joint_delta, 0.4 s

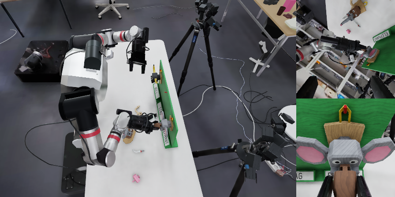R joints -20 -46 56 -122 40 70 -7, 349 -165 199, 88 -3 -48, -2 -100 2, 36. L joints -30 57 4 -117 115 86 -74, 266 131 412, -17 -83 -54, 79 22 -58, 85. Camera 231 -695 1285, 7 57 -82, 99 -13 0

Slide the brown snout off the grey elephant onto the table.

R497491494468485520481464 L500500500500500500500502
